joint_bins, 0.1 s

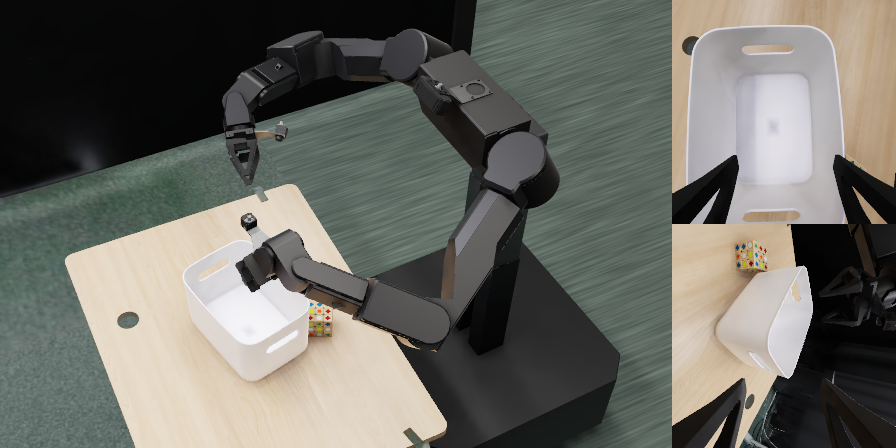R joints -39 57 31 -105 39 40 -49, 543 -211 237, 26 86 -44, 21 39 89, 58. L joints 61 -21 -47 76 71 -39 -87, 625 44 215, 9 -49 -87, -99 -17 -1, 74. Torso joints 140. Base. Camera 1117 1329 1799, -32 -61 -73, -89 46 0

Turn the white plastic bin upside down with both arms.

128 128 128 128 128 128 128 153 128 128 128 128 128 128 128 192 128 132 128 128
